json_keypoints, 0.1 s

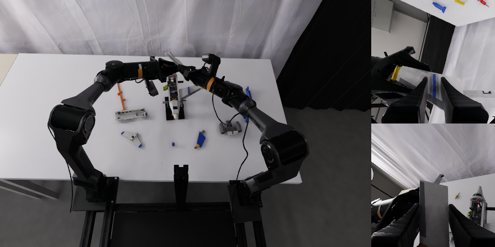R 387 -29 321, 65 74 -17, 46 -56 -69, 43. L 401 8 313, 32 -93 -20, 90 37 -25, 19. Camera -191 -29 918, 49 -1 -87, 2 -100 2
{"right": {"points": [308.1, -117.8, 341.6, 371.9, -11.4, 343.2, 401.1, -47.1, 299.7]}, "left": {"points": [361.9, 119.2, 336.9, 418.2, 15.3, 308.4, 383.3, 1.0, 318.0]}}

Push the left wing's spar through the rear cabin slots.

{"right": {"points": [308.1, -117.9, 341.5, 382.0, -23.7, 328.3, 391.2, -34.9, 314.5]}, "left": {"points": [359.9, 118.5, 339.8, 417.7, 15.6, 310.5, 382.4, 0.7, 320.1]}}
